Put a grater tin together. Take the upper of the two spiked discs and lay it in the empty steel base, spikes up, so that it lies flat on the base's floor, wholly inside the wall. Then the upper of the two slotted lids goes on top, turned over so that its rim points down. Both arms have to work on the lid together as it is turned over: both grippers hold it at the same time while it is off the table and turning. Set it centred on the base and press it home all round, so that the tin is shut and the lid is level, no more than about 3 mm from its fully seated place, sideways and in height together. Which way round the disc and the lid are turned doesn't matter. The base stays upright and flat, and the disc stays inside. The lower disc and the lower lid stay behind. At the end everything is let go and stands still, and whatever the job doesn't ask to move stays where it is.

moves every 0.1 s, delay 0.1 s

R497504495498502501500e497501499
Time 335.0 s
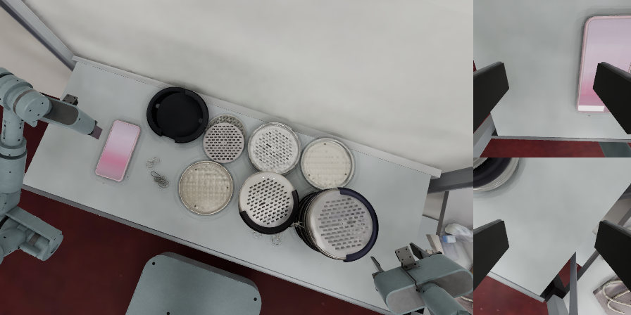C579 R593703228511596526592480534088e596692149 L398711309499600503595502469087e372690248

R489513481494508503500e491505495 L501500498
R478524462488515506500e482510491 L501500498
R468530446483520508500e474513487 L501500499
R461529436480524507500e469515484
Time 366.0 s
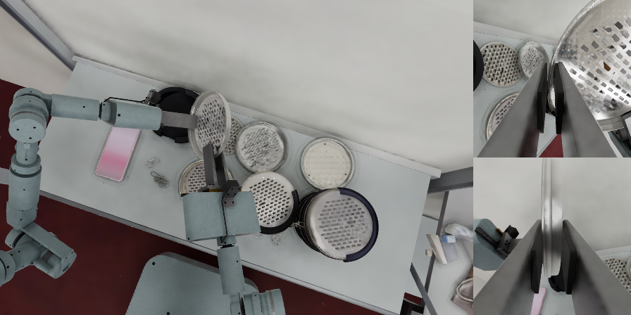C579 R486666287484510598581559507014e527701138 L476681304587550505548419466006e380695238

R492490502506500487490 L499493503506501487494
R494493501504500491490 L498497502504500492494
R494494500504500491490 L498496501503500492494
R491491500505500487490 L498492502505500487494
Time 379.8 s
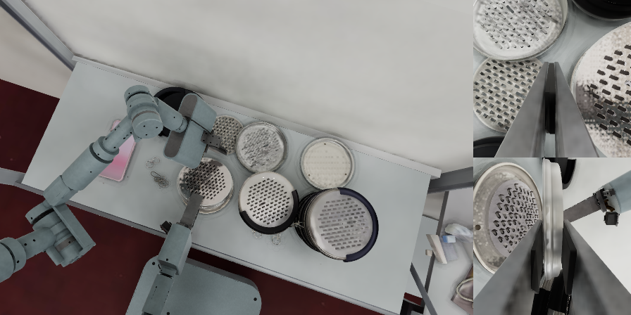C579 R475711264530531590510405529014e518699138 L491718294547587484468500405000e395685251

R500504500e493497489 L498510493e490504498
R500503500e491497487 L497508494
R500503497 L498506495
R499501497 L498507495
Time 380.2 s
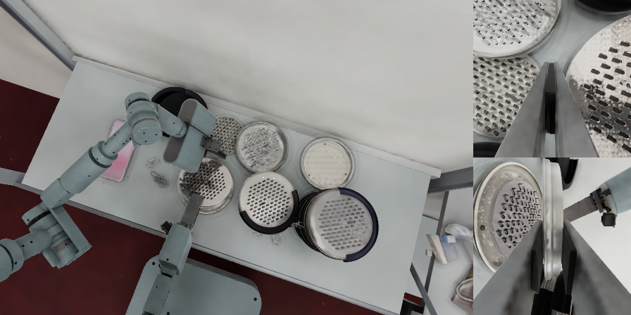C579 R475712264530531590510405529014e517698135 L490721292547587484468500405000e393686250

R499500497 L497506494
R499500497 L497502493
R499501498500500500514e494497491 L498500495
Re493497490 L499501498
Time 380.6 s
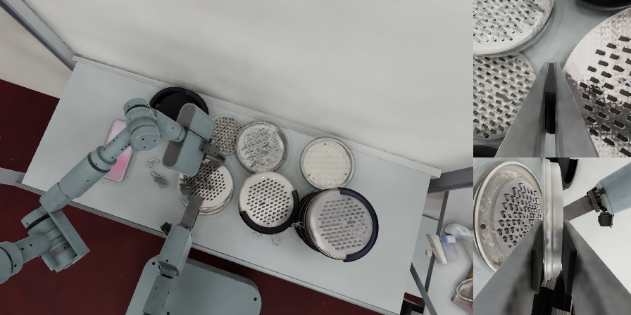C579 R475712263530530590510405529020e516698134 L489722290547587485468501405000e392688248

R500500498 L500501499
R500499498500500500495 L500500499
R499499498500500500509 L499500499e496499503
R499499497500500500512 L499500499e495499503
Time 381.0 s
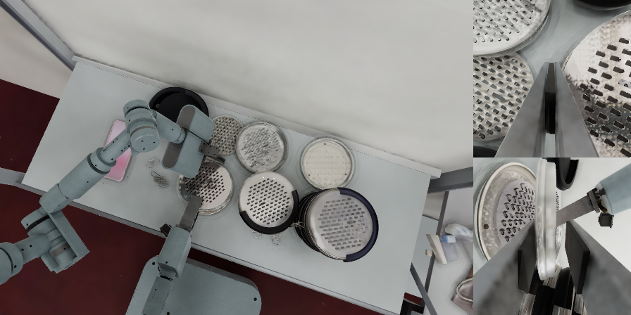C579 R475712262530531590510405529033e514697132 L489723289547587485468500405000e391688248

R499499497500500500519
R499499497500500500514e495497492 L500500498
R499498496500500500518e494497491
R499498496500500500514
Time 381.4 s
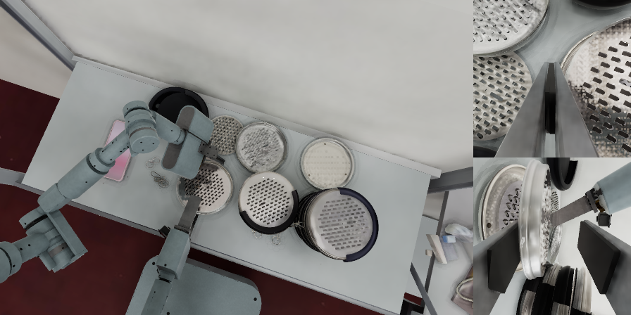C579 R474712261530531590510405529061e513697130 L489722289547587485468500405000e391688248

R499497497500500500517
R499497497500500500513 L500500499
R499498496500500500514
R499499496500500500510
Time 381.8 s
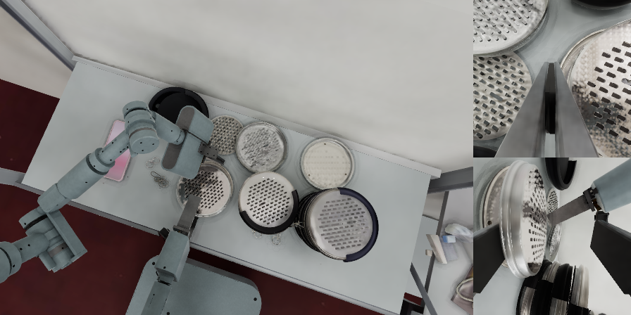C579 R474711260530531590510405529085e513696128 L489722289547587485468500405000e390688248

R498500495 L500500499
R498502494e496497491
R497502492e495496489
R496502489
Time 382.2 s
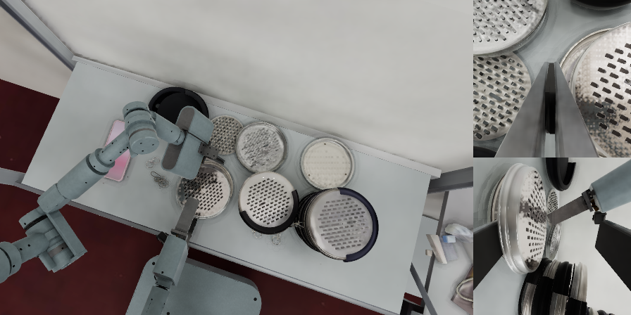C579 R473711257530530590510405529088e512696126 L489722288547587485468500405000e390688248

R497501493
R498500494
R498500493
R497500493
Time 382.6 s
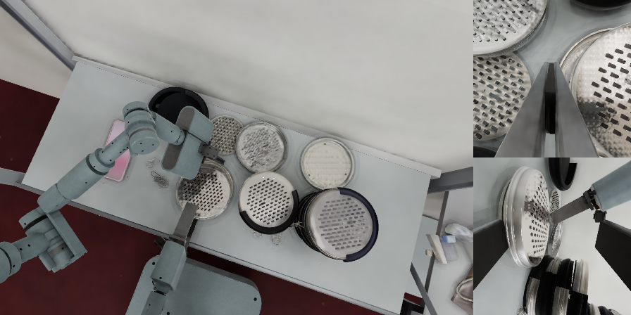C579 R472711254530531590510405529088e511695123 L489722288547587485468500405000e390688248

R498497495e494495490 L500499502
R499495497e492495490 L501499504
R500496497 L502499505
R500492500 L501494504
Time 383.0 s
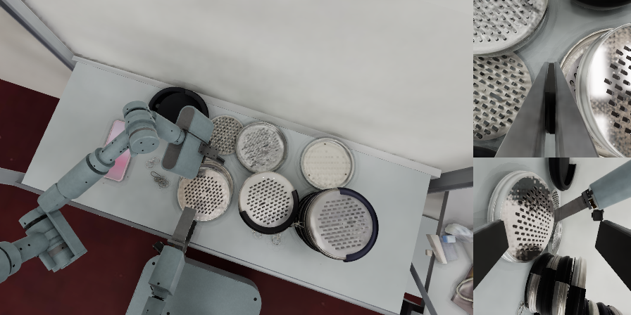C579 R471710252530531590510405529088e509694120 L489723289547587484468500405000e391688249

R500489503 L501490503
R501488504 L501487501
R502488505 L500486499
R501493503 L500492499
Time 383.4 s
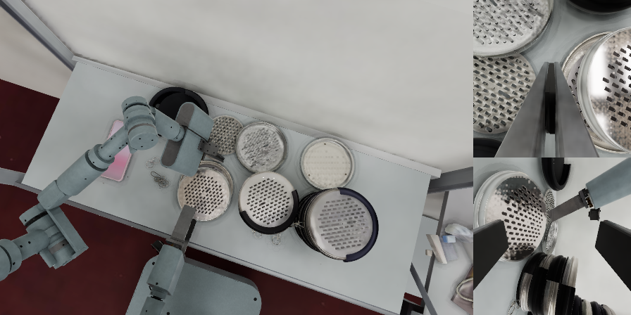C579 R472705254530530590510405529088e508693120 L489718289547587484468500405000e391687250

R501498501 L500498500
hold
hold
R500504497 L500501499
R501508495 L499503497
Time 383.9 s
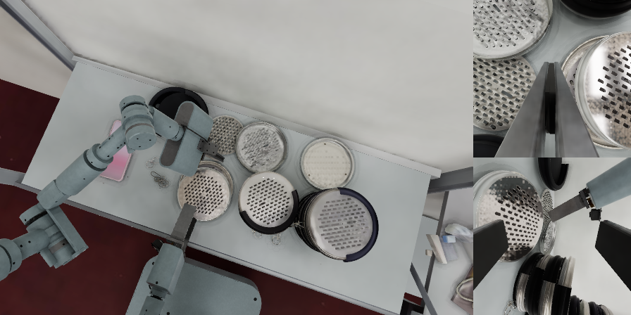C579 R472704254530530590511405529088e508693120 L489718289547587485468500405000e392687250

R502510494 L499503496
R502510493 L499503497
R502510495 L499503497
R501510497 L499504496
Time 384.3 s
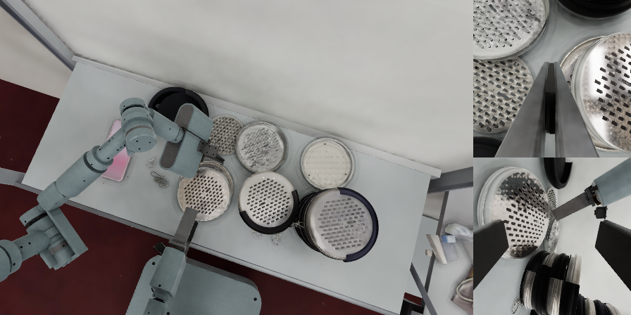C579 R473708251530531590511405529088e510694119 L489718288547587484468500405000e391687249

R501510499 L499504496
R500510501 L499504497
R500510501e498498497 L499503497
R501510501e498498497 L499503496
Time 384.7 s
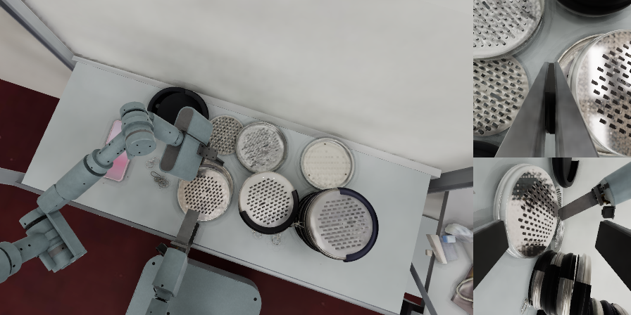C579 R473712251530530591510405528088e511694119 L489720287547587484468500405000e390688248

R502507502 L499502496
R501502504 L499501496
R502500504 L499500496
R502500504 L498500495
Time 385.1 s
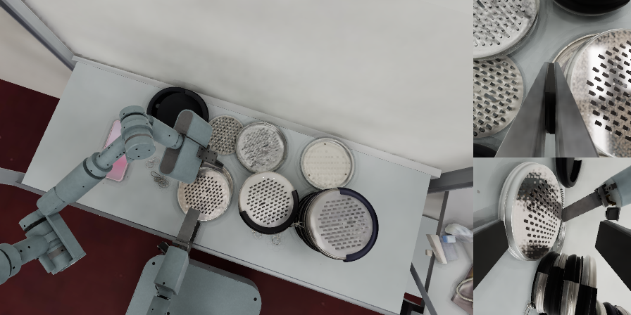C579 R473714252530531590510405529088e511694119 L488720285548587484468500405000e390689247

R501500504 L498501495
R501500505 L498501496
R501497503 L499501498
R501494502
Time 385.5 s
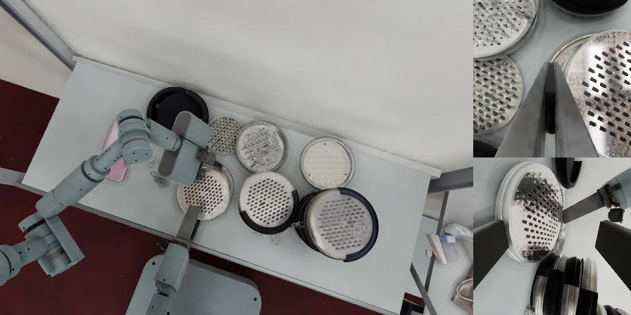C579 R473714253530531590511405529088e510694120 L488719285548587486469502405000e389690246

R501493501 L500501499
R501493501
R501495501 L500501499
R501496501
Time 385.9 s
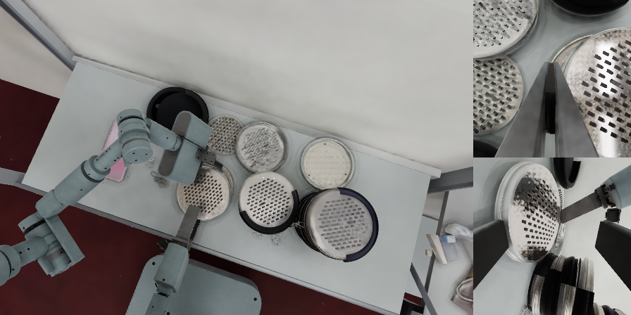C579 R473713253530532590511405530088e510694119 L488720285548587486469502405000e389690246

R501495501 L500501499
R501495501 L500501499
R501497501
R501499502 L500501500
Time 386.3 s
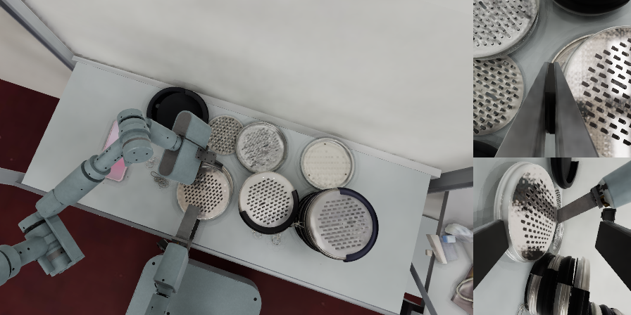C579 R473711254530532590511405530088e509694119 L488720285548587486469502405000e389690246

R501499504 L500501502
R501499504 L500501502
R502499503 L501500501
R502500503 L501500501
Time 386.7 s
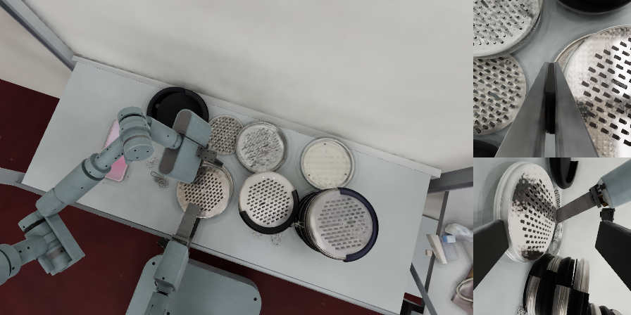C579 R474711255530532590511405530088e509694120 L488720286548587486469502405000e389689247

R501499503 L500500501
R501499503 L500501501
R501500503e504503506 L500501501
R501500503e504503507 L500500501
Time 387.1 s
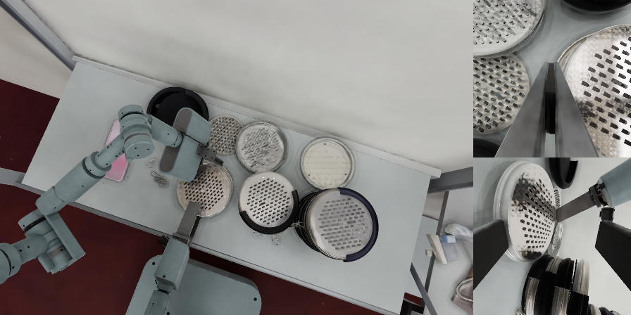C579 R474711256530532590511405530088e509694121 L488720287548587486469502405000e390689247

R501499503
R501499503 L501500500
R501499503 L501500501
R501499503 L500500501
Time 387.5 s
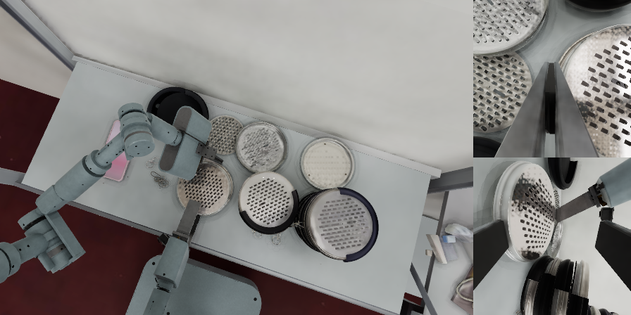C579 R474711257530532590511405530088e510694123 L488720288548587486469502405000e390688248

R501500503 L500500501
R502500503 L501501501
R502500502
hold
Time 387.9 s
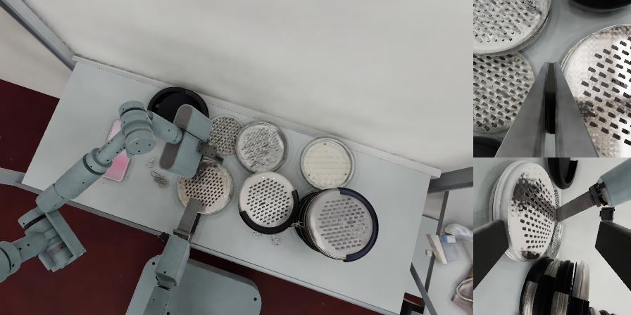C579 R474711257530532590511405530088e510695123 L488720289548587486469502405000e390688249

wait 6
R502500501 L501501499
R503500501 L502502498
R502501500 L501502498
L500502498
R501501501 L500503498
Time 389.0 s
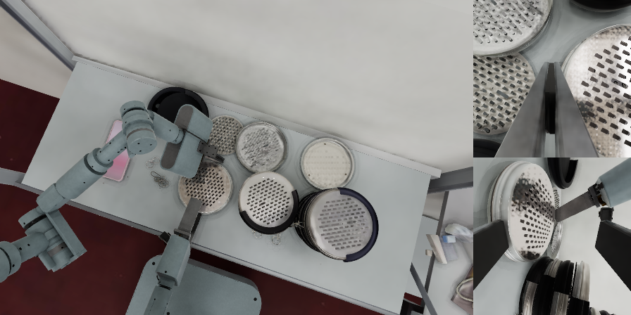C579 R475711258530532590511405530088e510695123 L489721289548587486469502405000e390688249

L500503499
R500501500 L500503499
R500501500 L500503498
R501501501e504503504 L500503498
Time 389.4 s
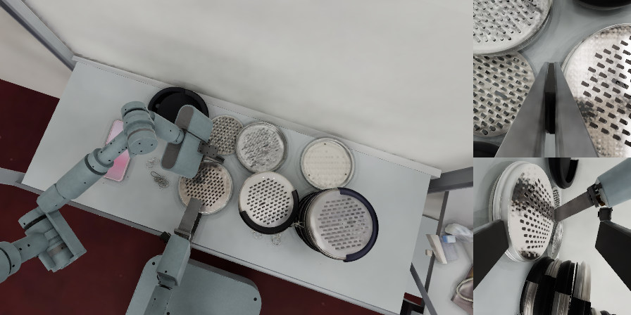C579 R474712258530532590511405530088e511695123 L489722289548587486469502405000e390688248

Re504503504 L500502499
hold
L500500498
hold
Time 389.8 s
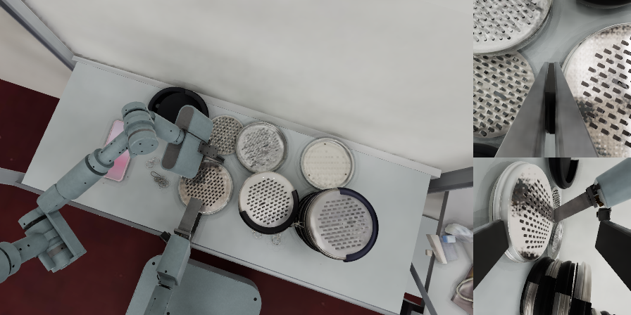C579 R475712258530531590511405530088e511695124 L489722289548587486469502405000e390688248

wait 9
R501501499 L500501500
R500501497 L501501502
R499500495 L502500504
R498500494 L503500506
R499500496 L502500504
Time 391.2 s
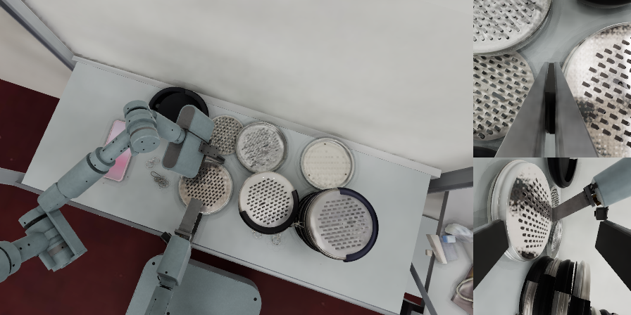C579 R475711257530531590510405529088e512695124 L489724290547587484468500405000e391688249

R500497497 L501495503
R500493497 L500491504
R500492499 L499489503
R501492501 L498489500
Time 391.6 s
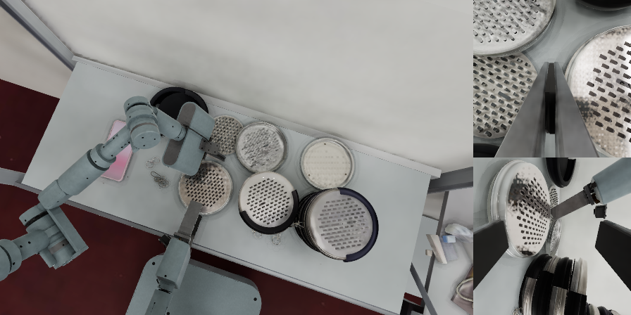C579 R475709256530530590510405529088e511695123 L489721291547587484468500405000e391687250

R503493504 L497490497
R504493506 L496491495
R503496504 L497494496
R501498501 L499498499
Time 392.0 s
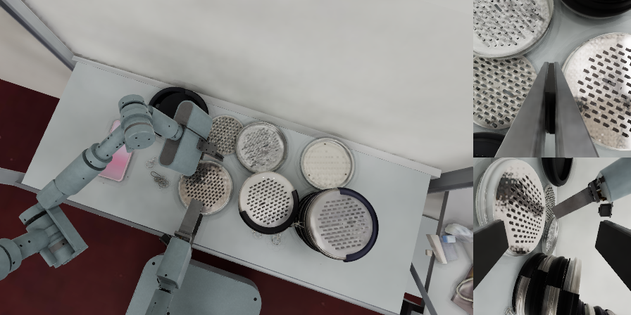C579 R476707257530531590510405529088e511695123 L489716290548587485468501405000e391686251

hold
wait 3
R503501505498500500500 L497501495497500501500
R505501510497500501500 L494502490494500502500
R507500512 L493502489493500502500
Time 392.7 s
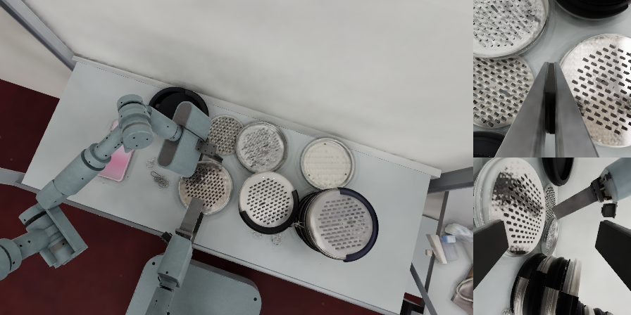C579 R477707259530533589510406531088e511695124 L487717287546587481468496405000e391686251

R507501512498500501500 L492503489493500502500
R506502513e507505516 L493504490493500502500
R506502513498500501500e510506520 L494504490494499502500
R505502511 L496505492497499501500
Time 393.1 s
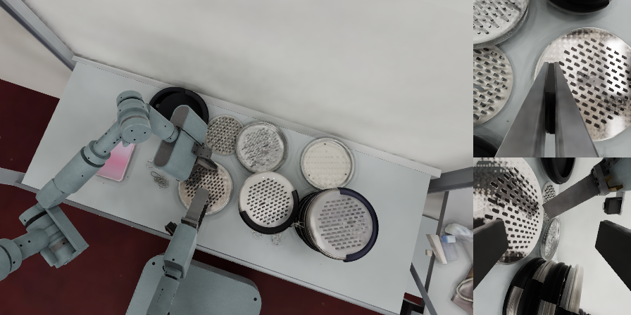C579 R479708264529536589512407534088e511696128 L484719283543586473469486406000e391687250

R503504508 L498507495
R502505504 L499507497
R501505502e509504509 L499506498
R500503500e508504508 L499503499
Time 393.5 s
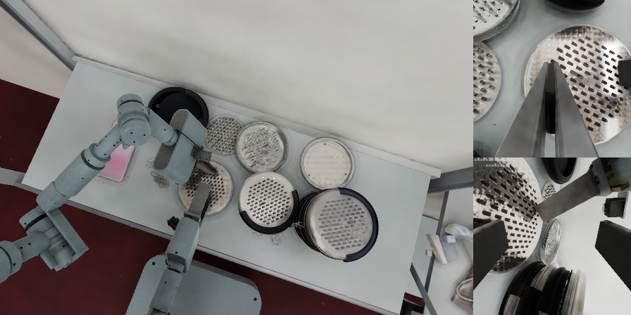C579 R480709266530536588512407534088e513697132 L484720281544585472469485406000e391688249

L499502499
R500495500 L500496500
R500491500 L500491501
R499489498 L503491503
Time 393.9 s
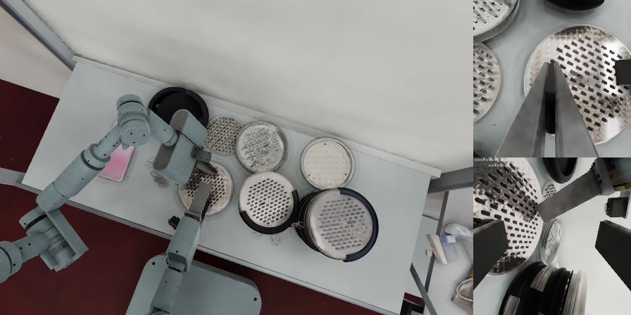C579 R480708266529536589511407534088e515697133 L483720281543586472469485406000e391687249

R499488497 L506492505501500500500
R498489496e503501504 L509495507502500500500
R498490494e504502504 L511497508502500499500
R497489494 L512498508502501499500
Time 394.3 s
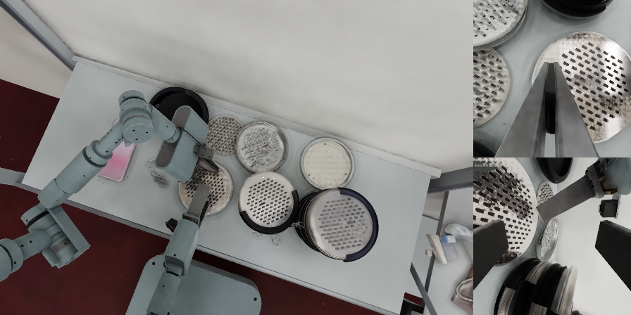C579 R480703264529537588512407534088e514697133 L486718284544586473469486406000e393686251

R497489494 L511498508503500499500
R498489494 L511498508
R498490494 L511499508502500499500e503494508
R498490494 L512498509503501499500e503493508
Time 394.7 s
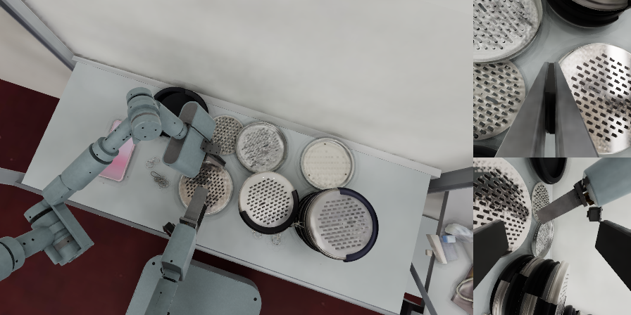C579 R479699262529536588512407534088e514697132 L492717287545586476469490405000e396684253

R497490494 L510498508
R498495496 L506499505
R499499499 L506499504502500500500
L507499506
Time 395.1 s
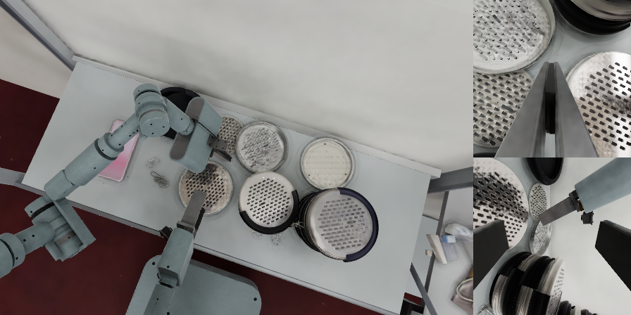C579 R478697261529536588512407534088e513697132 L494717290545587478469493405000e397682255

L507498505502500499500
Re504502504 L507499505
Re504502504 L506500504
L506499504501500500500
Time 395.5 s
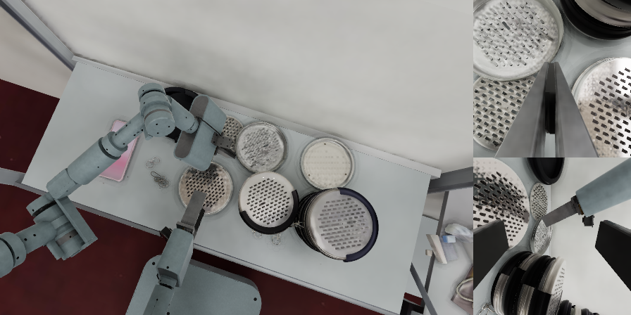C579 R478697260529536588512407534088e513697132 L497716292546587480469495405000e399681256

L505498504
L505499504501500499500
L505499503
L504500502
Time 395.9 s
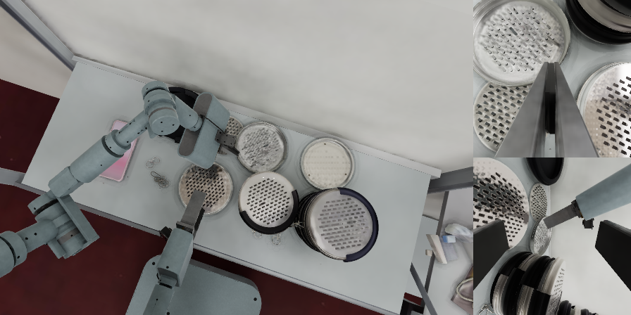C579 R478697260529536588512407534088e513697132 L499716293547586481469496405000e400680256

L503500503501500500500
L503499503
L503499502
L503499501501500500500
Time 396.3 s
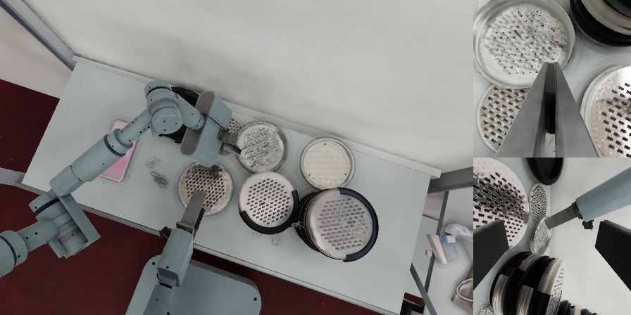C579 R478697260529536588512407534088e513697132 L501716294547587482469497405000e401679257

L502500502
L502500502
L502500501
L502499501
